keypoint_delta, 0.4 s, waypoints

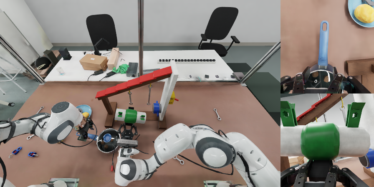R -81 726 334, 8 -15 99, 97 22 -4, 40. L -352 766 262, 2 100 0, 11 -1 99, 57. Camera 930, 0 78 63, 100 0 0

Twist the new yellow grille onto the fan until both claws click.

R500500500539509498462491501 L424495502518501486507499503
